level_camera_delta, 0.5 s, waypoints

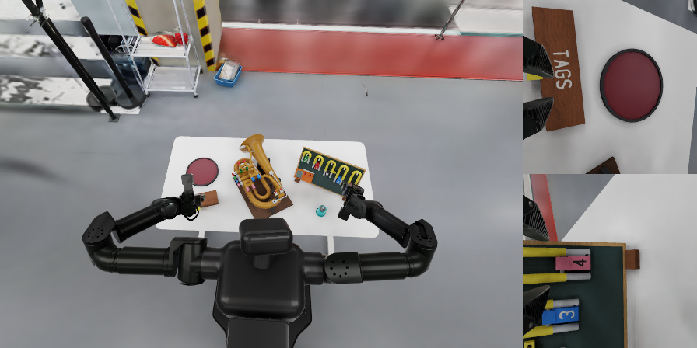R 468 1282 612, 30 73 62, -90 0 43, 55. L -329 1266 540, -5 86 51, 99 0 11, 25. Camera 1415, -1 88 47, 100 1 0

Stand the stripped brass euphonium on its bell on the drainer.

R484480469501500500501 L549461531510515494505
